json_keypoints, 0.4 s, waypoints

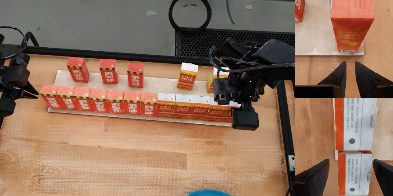R 184 -260 101, 0 1 -100, 100 -1 0, 50. L 188 327 64, -1 -58 -82, -100 0 2, 9. Camera -160 -30 848, 42 2 -91, 8 -100 1
{"right": {"points": [184.6, -260.9, 221.4, 149.4, -260.0, 101.5, 219.3, -260.6, 101.4]}, "left": {"points": [189.5, 396.4, 161.6, 173.3, 327.0, 64.0, 202.6, 326.9, 63.6]}}

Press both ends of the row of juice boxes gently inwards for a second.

{"right": {"points": [162.7, -303.4, 280.3, 125.0, -295.3, 161.8, 191.7, -295.9, 159.4]}, "left": {"points": [189.4, 396.5, 161.8, 174.0, 327.1, 64.1, 202.0, 327.1, 63.7]}}
